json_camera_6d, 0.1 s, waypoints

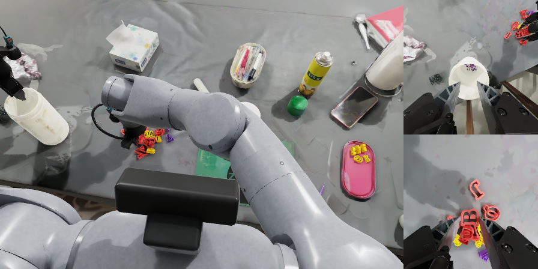R -199 11 929, -6 40 91, 32 -86 40, 32. L -485 -100 763, 0 43 90, 78 56 -27, 32. Camera 864, 0 -43 -90
{"right": {"position": [-0.199, 0.011, 0.929], "rotation": [-0.946, -0.315, 0.076, 0.318, -0.859, 0.400], "gripper": 0.032}, "left": {"position": [-0.485, -0.100, 0.763], "rotation": [0.625, -0.706, 0.335, 0.781, 0.564, -0.268], "gripper": 0.032}}

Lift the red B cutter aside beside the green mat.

{"right": {"position": [-0.193, -0.006, 0.888], "rotation": [-0.945, -0.316, 0.083, 0.322, -0.860, 0.396], "gripper": 0.030}, "left": {"position": [-0.484, -0.100, 0.763], "rotation": [0.631, -0.702, 0.329, 0.775, 0.569, -0.273], "gripper": 0.031}}
